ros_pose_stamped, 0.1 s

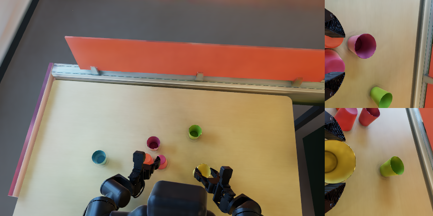R 296 -163 144, 66 31 -68, 11 -94 -33, 76. L 339 111 148, 68 -23 -70, -14 -97 19, 64. Camera 16 43 1495, 41 2 -91, 7 -100 1
right_pose: {position: {x: 0.2959, y: -0.1631, z: 0.1442}, orientation: {x: -0.917, y: 0.010, z: -0.359, w: 0.175}}
right_gripper: {position: 0.0757}
left_pose: {position: {x: 0.3392, y: 0.1105, z: 0.1485}, orientation: {x: 0.920, y: -0.031, z: 0.373, w: 0.114}}
left_gripper: {position: 0.0637}

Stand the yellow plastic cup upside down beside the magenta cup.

right_pose: {position: {x: 0.3127, y: -0.1514, z: 0.1606}, orientation: {x: -0.904, y: 0.055, z: -0.348, w: 0.240}}
right_gripper: {position: 0.0624}
left_pose: {position: {x: 0.3402, y: 0.0902, z: 0.1682}, orientation: {x: 0.914, y: 0.012, z: 0.363, w: 0.181}}
left_gripper: {position: 0.0678}
